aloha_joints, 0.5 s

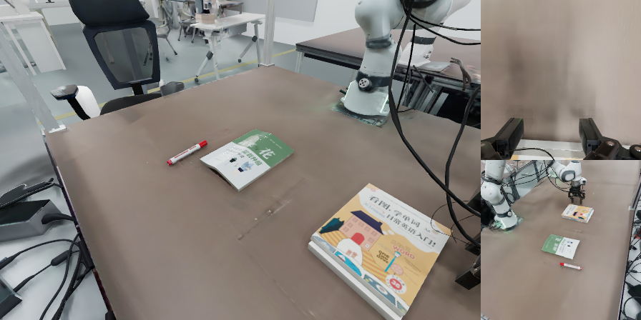R joints 34 36 7 -104 -7 141 -46, 495 424 30, 1 1 -100, 100 3 1, 64. Camera 923 289 431, -51 -57 -64, -74 67 0
[0.592, 0.636, 0.121, -1.821, -0.114, 2.458, -0.811, 1.00]

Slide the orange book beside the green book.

[0.557, 0.618, 0.119, -1.754, -0.106, 2.358, -0.839, 0.99]
